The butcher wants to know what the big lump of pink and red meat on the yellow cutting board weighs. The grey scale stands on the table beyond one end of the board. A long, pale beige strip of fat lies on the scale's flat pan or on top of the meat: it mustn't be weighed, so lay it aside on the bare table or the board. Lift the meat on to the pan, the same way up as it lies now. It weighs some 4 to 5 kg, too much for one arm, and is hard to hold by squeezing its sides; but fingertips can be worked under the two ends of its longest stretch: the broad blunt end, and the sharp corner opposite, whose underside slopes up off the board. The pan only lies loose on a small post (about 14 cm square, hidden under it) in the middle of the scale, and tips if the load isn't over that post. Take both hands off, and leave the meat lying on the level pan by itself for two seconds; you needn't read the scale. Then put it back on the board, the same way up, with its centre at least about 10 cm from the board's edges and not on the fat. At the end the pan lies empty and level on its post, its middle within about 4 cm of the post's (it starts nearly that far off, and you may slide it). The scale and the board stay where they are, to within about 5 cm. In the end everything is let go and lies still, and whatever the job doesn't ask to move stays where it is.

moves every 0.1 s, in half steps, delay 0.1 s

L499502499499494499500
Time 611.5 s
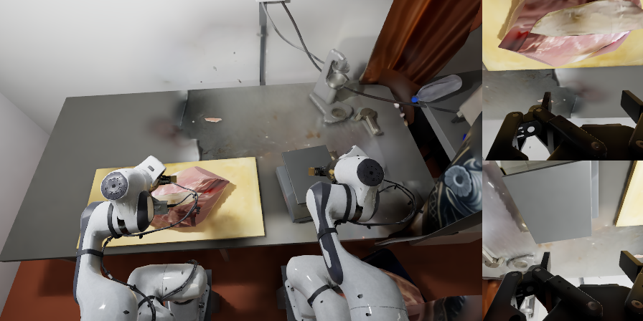C559 R571716365497588548400498497088e559671215 L414716357499588548400502495088e429672207

L497504500499490499500
L493512498494480497500
L490516498492470494500
L489518500490466495500
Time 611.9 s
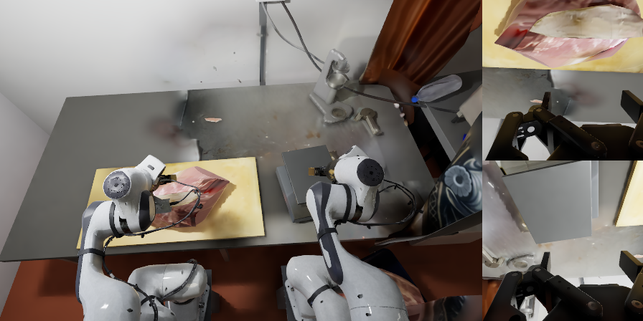C559 R571716365497588548400498497088e559671215 L413718357496589546401504484088e431671208

L490514501492464494500
L492516500492464494500
L490516498492466494500
L490516498490464495500
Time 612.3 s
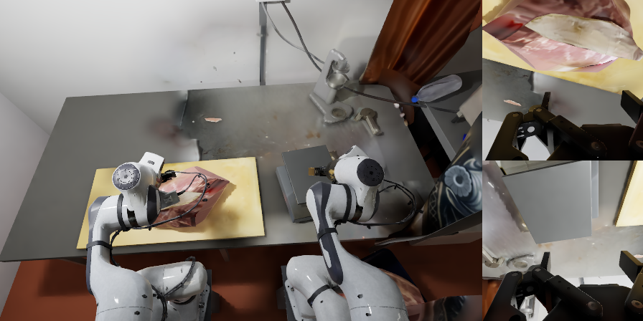C559 R571716365497588548400498497088e559671215 L411721357489592538410507458088e438667213

L489514500490464493500
L490514501490464493500
L489514500492466494500
L490516498490466495500
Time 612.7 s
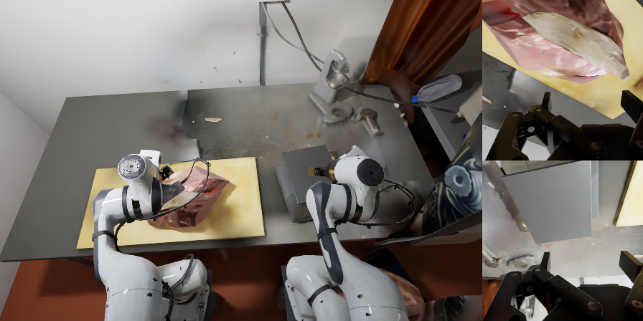C559 R571716365497588548400498497088e559671215 L409725357485595529425508435088e444662220

L492516497492464494500
L492516500490464493500
L492516500492466494500
L490516501492466494500
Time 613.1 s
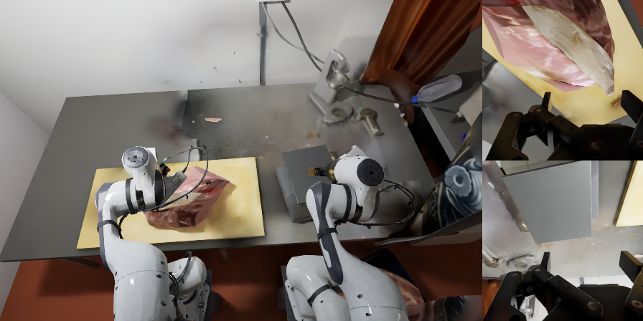C559 R571716365497588548400498497088e559671215 L407729356483597519445507417088e448658227

L490514498492464494500
L493516498490464493500
L494518500490464493500
L497522503490466493500
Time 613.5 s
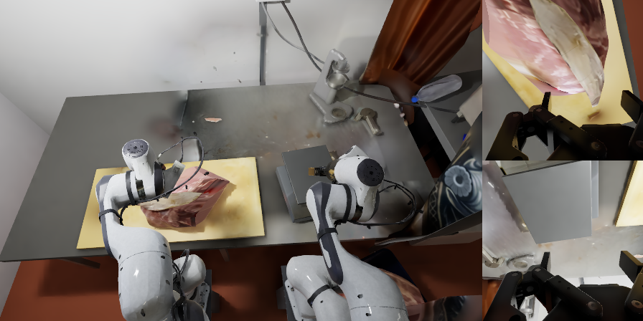C559 R571716365497588548400498497088e559671215 L405732355485598508470503405088e450655235

L499524501492466494500
L501524501492466494500
L501522499492470494500
L501514501493480496500
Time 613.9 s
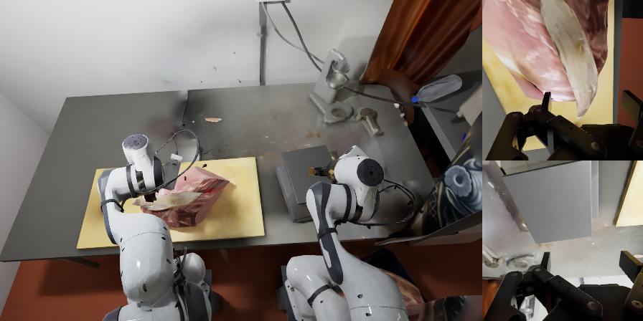C559 R571716365497588548400498497088e559671215 L405737355489599499495498400088e450651243

L501512501494484497500
L503512500497482497500
L500514500496480496500
L499510501497486497500
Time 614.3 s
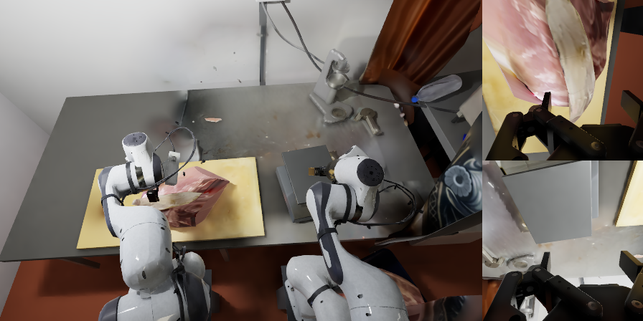C559 R571716365497588548400498497088e559671215 L405740355492599494509495401088e449650248

L500510503496490498500
L503508500496488498500
L503506500497492497500
L499500501
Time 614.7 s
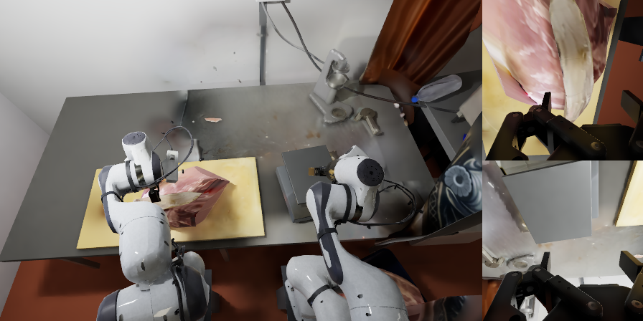C559 R571716365497588548400498497088e559671215 L405742355494599491518492402088e449649251

hold
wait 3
L500512497500498500500
L500524497501496501500
L497550497501492501500
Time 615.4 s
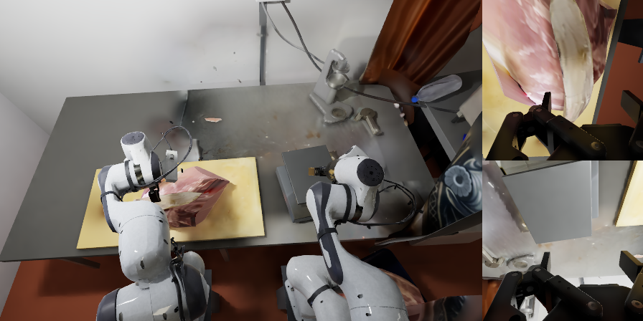C559 R571716365497588548400498497088e559671215 L405743355495599491519492402088e448649251

L497568497501488501500
L496554498501492501500
L497550500501494501500
L499550496500492503500
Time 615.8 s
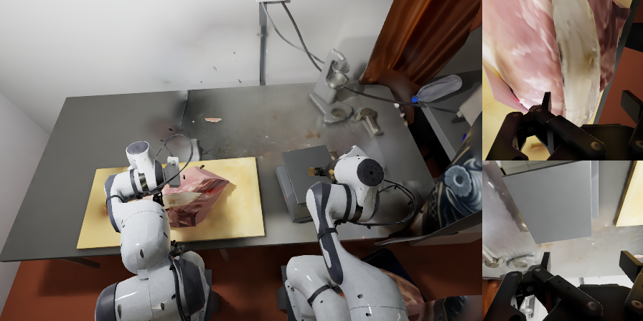C559 R571716365497588548400498497088e559671215 L404755354495599491525493403088e447648254

L499554496
L497544500
L494530500
L496530498
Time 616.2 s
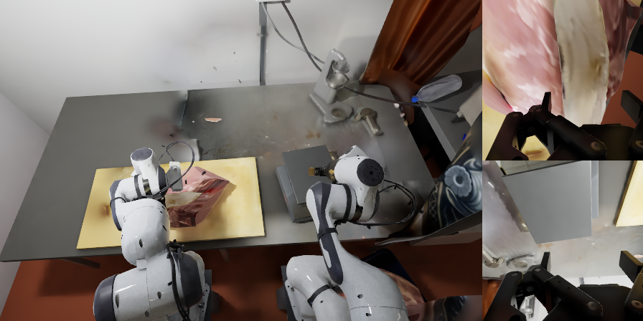C559 R571716365497588548400498497088e559671215 L404764353494599491528493404088e446647258

L497526500501498501500
L497518500
L497516500
L497518500
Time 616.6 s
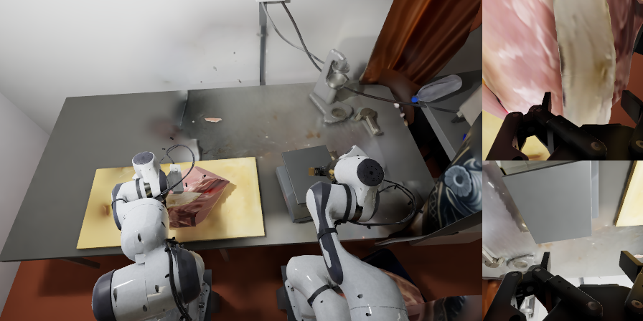C559 R571716365497588548400498497088e559671215 L403768353494599491529493404088e445647260

L499518501
L499512501
L499508501
L497510500
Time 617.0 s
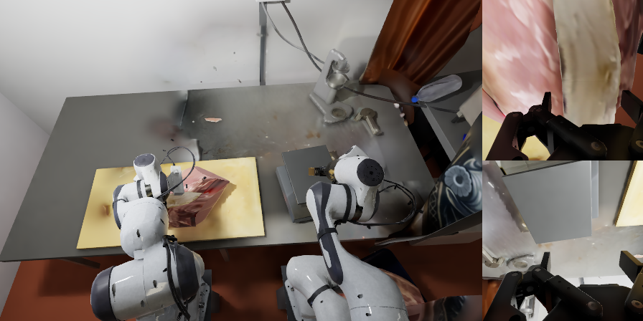C559 R571716365497588548400498497088e559671215 L403771353494599491529493404088e444646261

L499508499
L500506500
hold
hold
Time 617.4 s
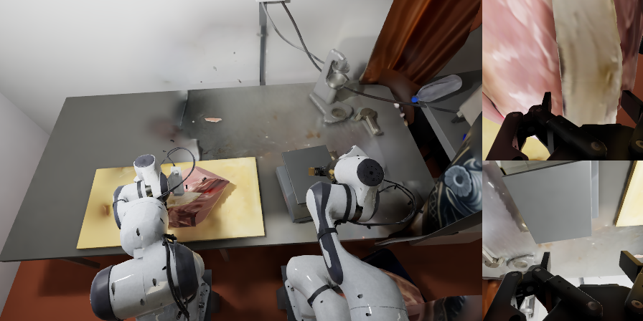C559 R571716365497588548400498497088e559671215 L403772352494599491529493404088e444646262

hold
hold
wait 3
L499500501500500500460
L499500501500500500460
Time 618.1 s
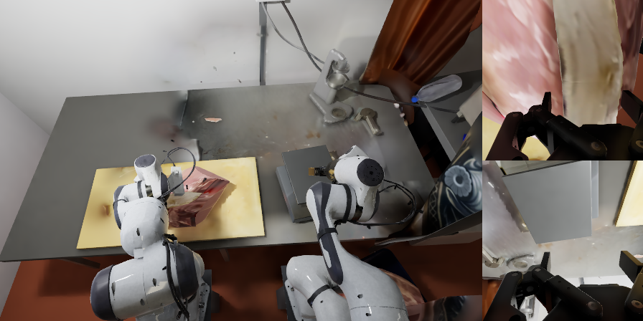C559 R571716365497588548400498497088e559671215 L403772352494599491529493404087e444646262

L500500500500500500460
L500498500500500500460
L500502497499500499460
L500504497499500499460
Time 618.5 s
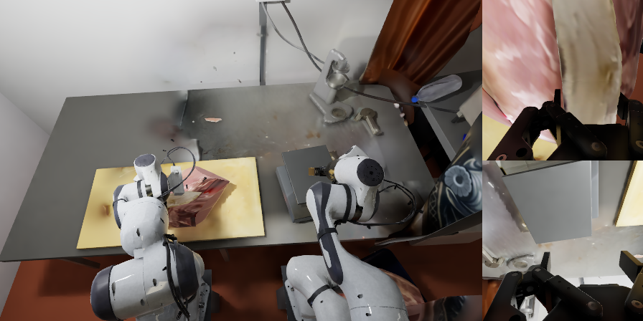C559 R571716365497588548400498497088e559671215 L403772353494599491529494404064e444646262

L501498499499500499460
L501490499500500500460
L503462500500500500460
L503436500
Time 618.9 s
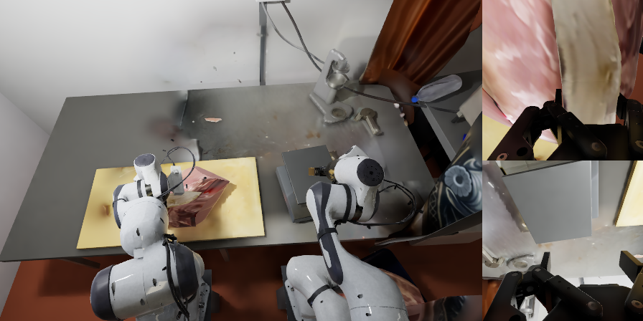C559 R571716365497588548400498497088e559671215 L403771353494599491529493404062e444646261

L503408500
L503402497
L501404499
L503406497
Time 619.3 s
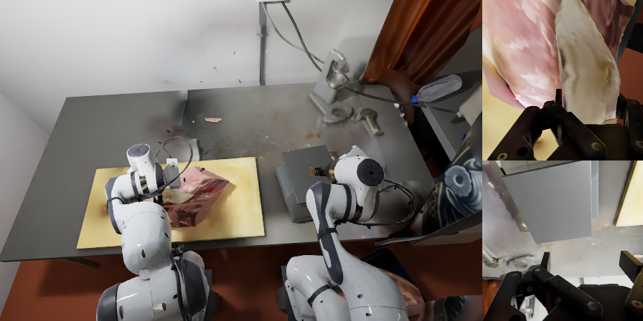C559 R571716365497588548400498497088e559671215 L403753353493599491529494405062e449648253

L503432497
L502454496
L501482499
L500492500
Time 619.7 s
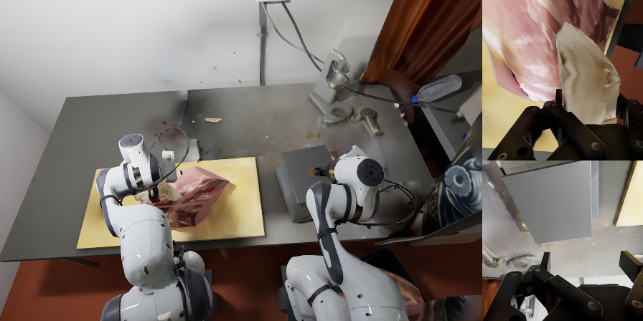C559 R571716365497588548400498497088e559671215 L403742353494599491529493405062e450650249

L501494499
L501494499
L501494499
L501494499
L501496499
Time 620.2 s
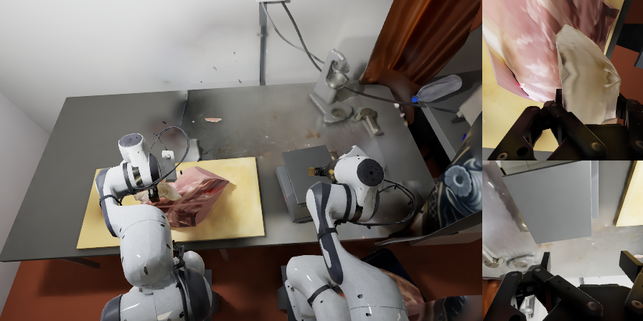C559 R571716365497588548400498497088e559671215 L403741353494599491529493405062e450650249

hold
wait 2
L498500516
L498500530501502499490
L495502556501504499490
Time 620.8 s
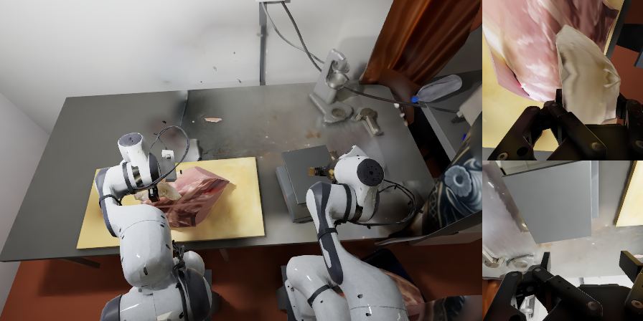C559 R571716365497588548400498497088e559671215 L403741354494599491528494404062e449649250

L494506569501506499490
L493506572
L494504569501504499490
L494502569
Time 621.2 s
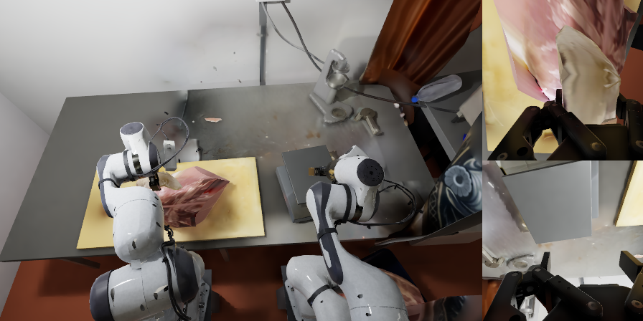C559 R571716365497588548400498497088e559671215 L402742367495600493525494403062e443646261

L492502573501504499490
L494504552
L494504552501504499490
L495502559501506499490
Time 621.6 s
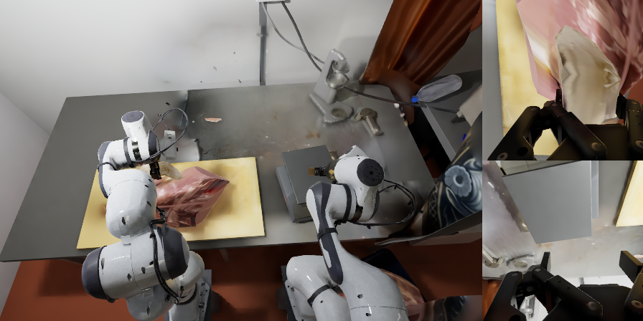C559 R571716365497588548400498497088e559671215 L401742380495600494522495403062e436645273

L495502576503506497490
L494506555
L496504551
L498500559501504499490
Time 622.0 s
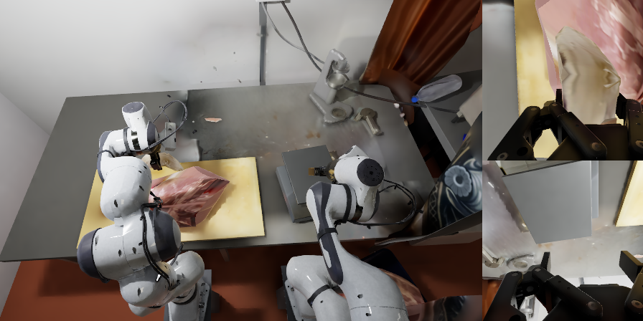C559 R571716365497588548400498497088e559671215 L400743392497600495519496402062e430646282

L496504578501506499490
L494506552
L496502548501502499490
L500498558501504499490
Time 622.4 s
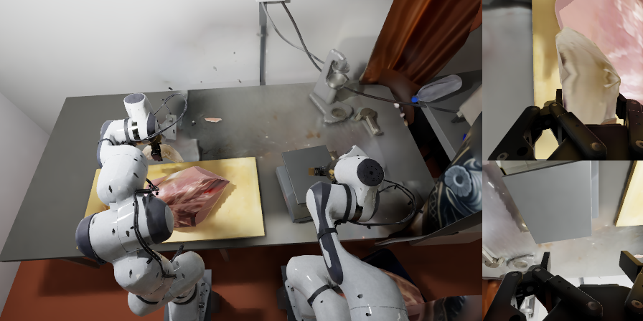C559 R571716365497588548400498497088e559671215 L399744404497600496516497401062e424649292

L496504578501506499490
L495510556
L496512548501502499490
L497516552501504499490
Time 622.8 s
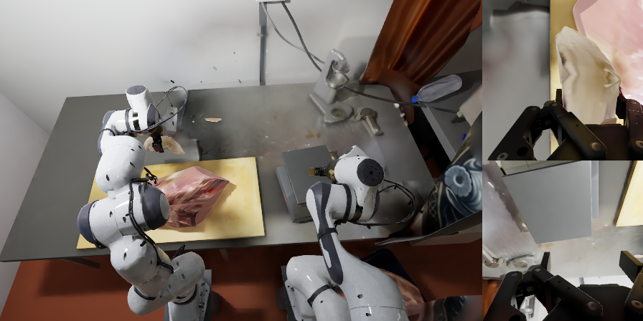C559 R571716365497588548400498497088e559671215 L398745416498600498512498401062e419653302

L496528569
L495546565500502497490
L496548551501502499490
L497548547501504499490
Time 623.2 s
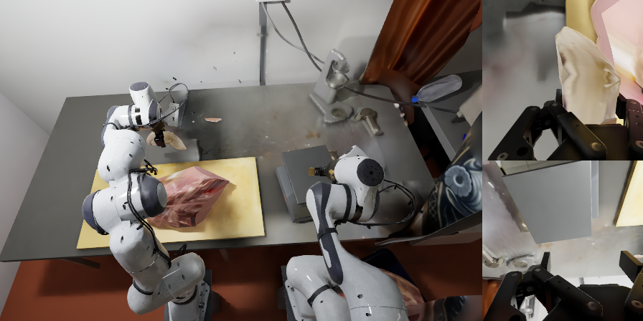C559 R571716365497588548400498497088e559671215 L397751428499600498510498401061e415659312

L499530531
L498534532
L496540537503500500490
L498558551501502499490
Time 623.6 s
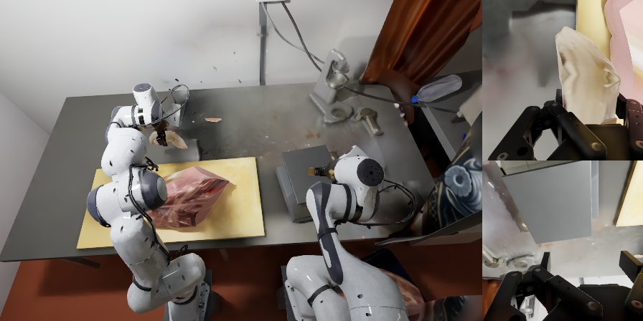C559 R571716365497588548400498497088e559671215 L396759434499600499508499400061e412665319

L499544537
L495534532
L495536535503502500490
L497558547
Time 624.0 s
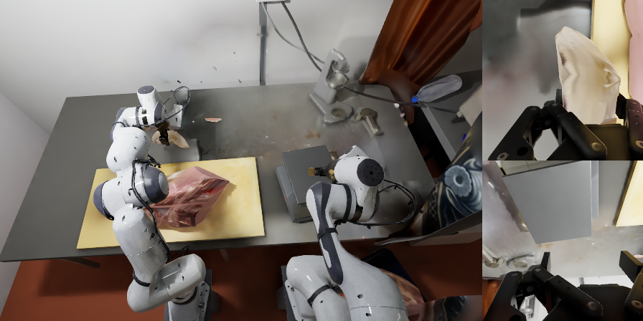C559 R571716365497588548400498497088e559671215 L395768442499600499507499400061e410673326

L486570543501502499490
L472560532
L474538519
L471540510
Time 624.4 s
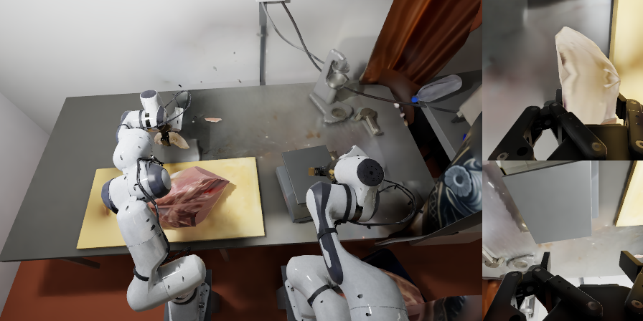C559 R571716365497588548400498497088e559671215 L392781449499600500506500400061e408683334

L465546503
L465540500
L469546502
L474552502
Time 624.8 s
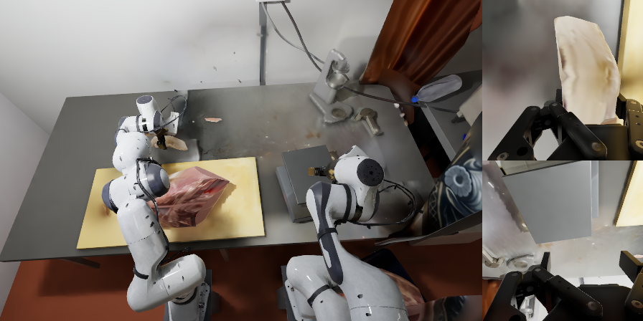C559 R571716365497588548400498497088e559671215 L384789449499600500506500400061e405688336

L479542504
L484546504
L489544502
L491542503
